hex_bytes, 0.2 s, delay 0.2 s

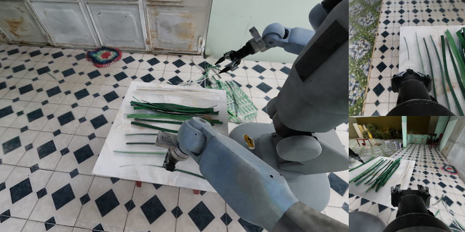R 241 586 766, -79 60 -10, -12 0 99, 76. L -43 672 241, -34 94 5, 16 1 99, 2. Camera 722, 0 80 60, 100 0 0

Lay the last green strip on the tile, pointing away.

84E7C18887CB78A845C018148858B781C8097B0FFF
